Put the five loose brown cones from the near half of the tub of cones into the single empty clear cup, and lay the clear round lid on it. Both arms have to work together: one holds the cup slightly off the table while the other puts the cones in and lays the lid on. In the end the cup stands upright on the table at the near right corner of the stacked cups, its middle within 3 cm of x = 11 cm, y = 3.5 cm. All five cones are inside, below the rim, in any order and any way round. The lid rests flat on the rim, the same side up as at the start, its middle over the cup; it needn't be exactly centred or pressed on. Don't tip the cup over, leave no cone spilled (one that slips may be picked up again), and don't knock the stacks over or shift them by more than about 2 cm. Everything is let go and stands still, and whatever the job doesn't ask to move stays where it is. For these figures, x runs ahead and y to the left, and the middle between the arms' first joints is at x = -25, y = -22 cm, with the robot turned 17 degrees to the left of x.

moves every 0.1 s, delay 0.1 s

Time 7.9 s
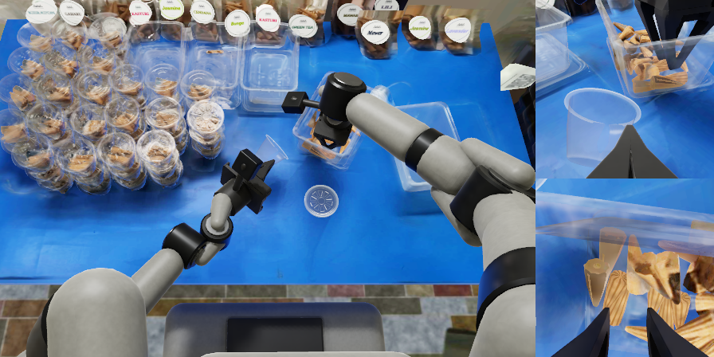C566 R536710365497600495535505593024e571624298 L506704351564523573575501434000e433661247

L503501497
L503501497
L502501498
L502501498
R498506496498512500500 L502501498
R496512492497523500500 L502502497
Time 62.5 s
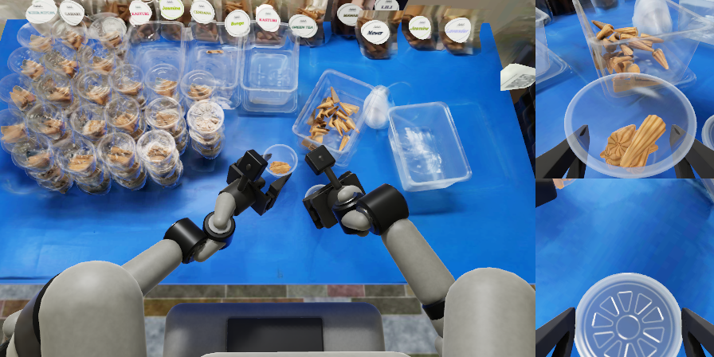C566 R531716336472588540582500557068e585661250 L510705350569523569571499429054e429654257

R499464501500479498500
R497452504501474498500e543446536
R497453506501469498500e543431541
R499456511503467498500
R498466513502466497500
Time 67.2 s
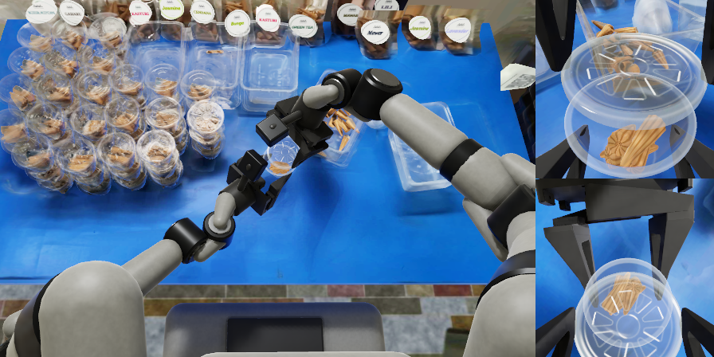C566 R510694349464589473437498578068e582626292 L510705350569523569571499429054e429654257

R495513497
R497511499
R497508499
R497506499
R497504499501499500515e498496502
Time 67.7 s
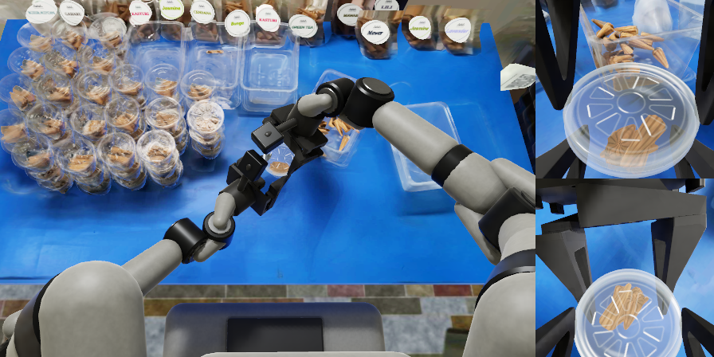C566 R508698348464589473438499578068e580628292 L510705350569523569571499429054e429654257

R498502498501499500515e499495502
R498493498500500499510
R498483501
R505470505 L492499498501496499500
R514464509 L484500497501492500500
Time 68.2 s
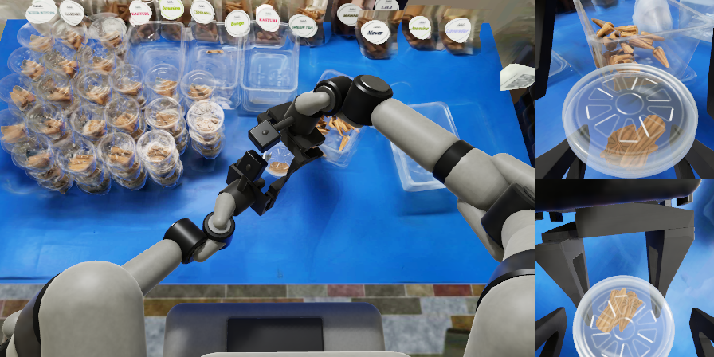C566 R507695348463589473437498578081e581625293 L510705350568523569571500430054e429654256

R519462513 L470504492499487500500
R518463515 L460508489498484500500
R512473509 L455507489499482500500
R508482505e503480502 L455507489499481501500e492504470
R502491501e501483503 L456506489498481501500e495507467
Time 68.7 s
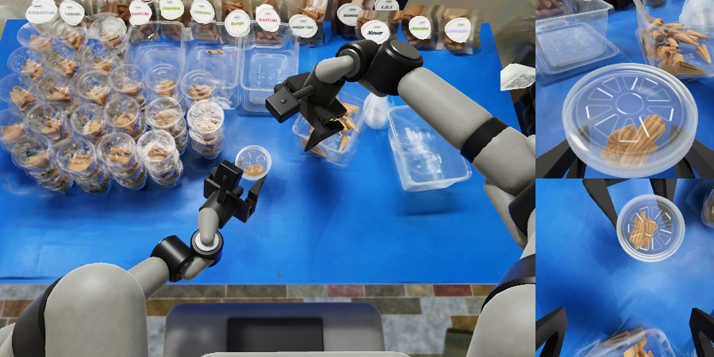C566 R514679353464589473438499578081e585617293 L494704348550521584586500449054e425653249

R501496502 L458508486498482501500
L466515485497485500500
R499503498 L471517489498488500500
R499503498 L482516495499493500500e513515477
Re499492501 L492517496499496500500e517517479
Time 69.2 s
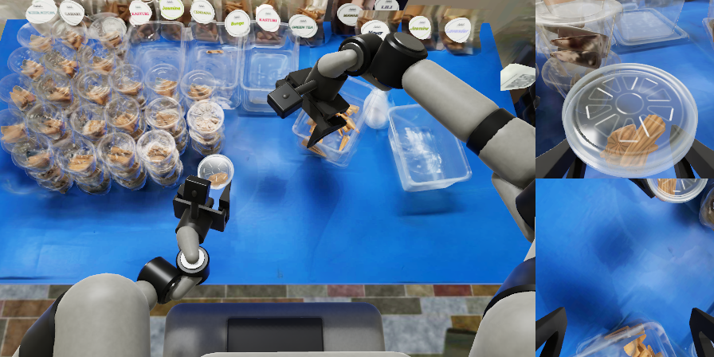C566 R515678353464589473438499578081e585613294 L476708344527522594596501473054e424655238

Re499491502 L505514494
R500498501 L504509496
R499496502 L499505498499500501522e511508486
R499498501 L500503498500501500522e513510482
L500503490499500499515
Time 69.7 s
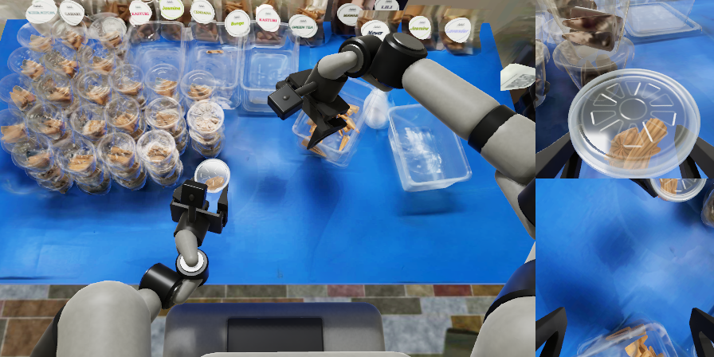C566 R515678353464589473438499578081e585611294 L475710344524522594597501475067e429660232

L501504482
L495496473e498496470
Re498493501 L488491465e494491460
Re498492502 L492493461
L496498462496501500500
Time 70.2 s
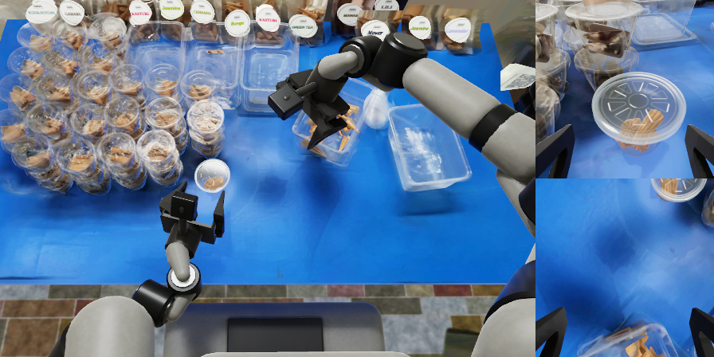C566 R515678353464589473438499578082e585610294 L472705335524520595597500475075e429659220

L493498473e496490475
L494497483e502495478
L500502488
L502504493
L500503498
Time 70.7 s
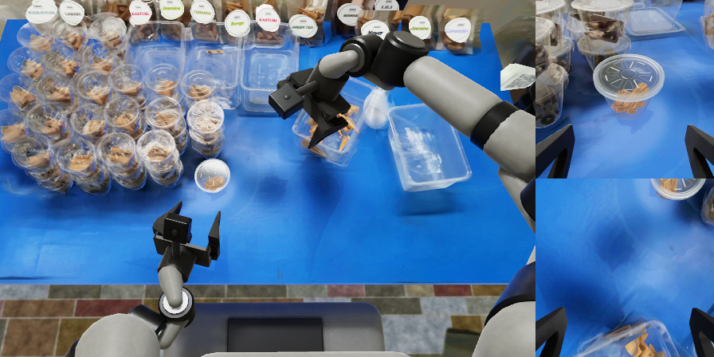C566 R516678353465590473438499578082e584609295 L471703325524522594597499475075e427655211

L500502499
L501503498
L500503498
L500502498
L500502498
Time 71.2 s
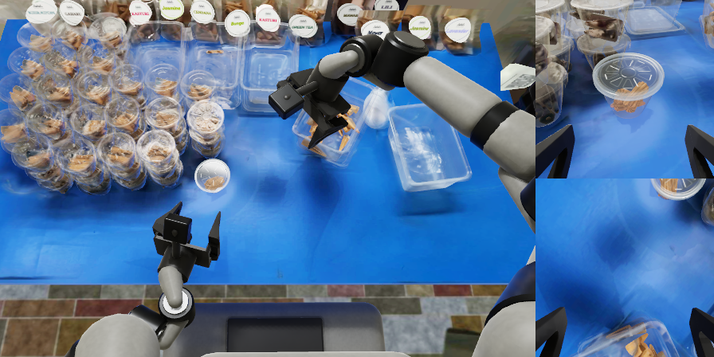C566 R516678353465590473438499578082e584609295 L471703325524523594597499475075e427655211

L500502499
L500502499
L500502499
L500502498
L500502498
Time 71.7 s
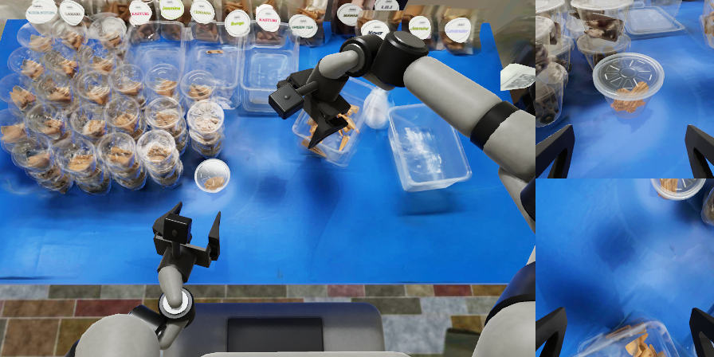C566 R516678353465590473438499578082e584609295 L471703325524523594597499475075e427655211

L500502499
hold
hold
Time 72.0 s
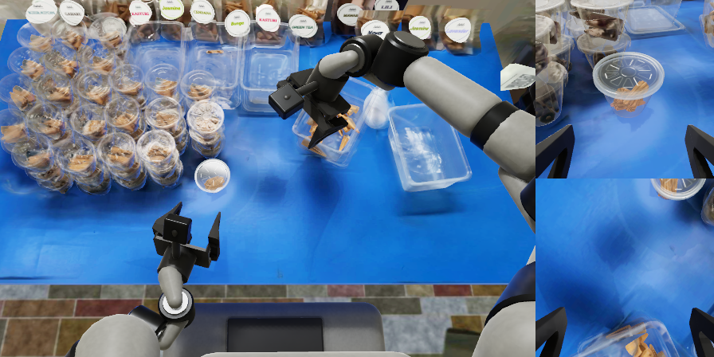C566 R516678353465590473438499578082e584609295 L471703325524523594597499475075e427655211

hold
hold
hold
hold
hold
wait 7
done
